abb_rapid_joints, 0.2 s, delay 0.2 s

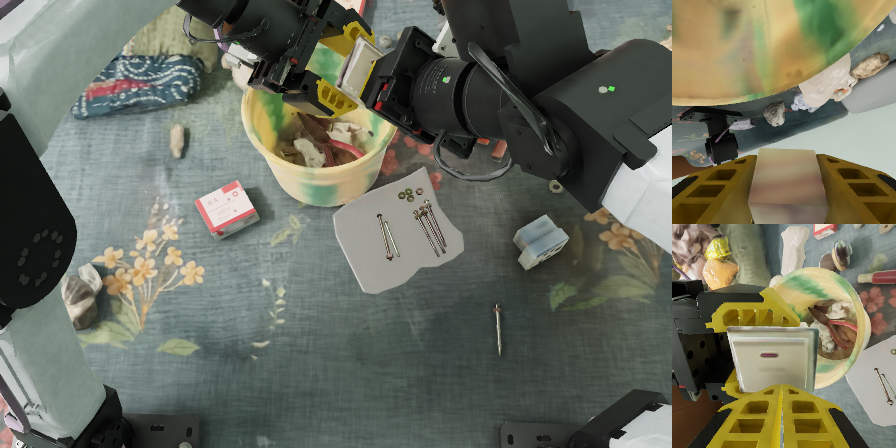R joints 34 77 68 -35 -9 55, 301 -25 237, 50 53 -69, -10 -75 -65, 0. L joints -20 112 101 -67 51 -83, 337 -2 202, -16 -77 -62, 86 -41 29, 38. Camera -6 -7 690, 37 4 -93, 3 -100 -3
T_ROB_R: MoveAbsJ [34.3,77.2,67.9,-35.3,-9.2,54.9], vmax, fine, tool0;
T_ROB_R: g_MoveTo 0.0;
T_ROB_L: MoveAbsJ [-20.2,112.4,100.6,-66.9,50.5,-82.6], vmax, fine, tool0;
T_ROB_L: g_MoveTo 38.0;

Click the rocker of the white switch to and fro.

T_ROB_R: MoveAbsJ [30.8,78.3,72.5,-38.4,-12.1,51.5], vmax, fine, tool0;
T_ROB_L: MoveAbsJ [-20.2,112.4,100.6,-66.9,50.6,-82.6], vmax, fine, tool0;
T_ROB_L: g_MoveTo 23.0;
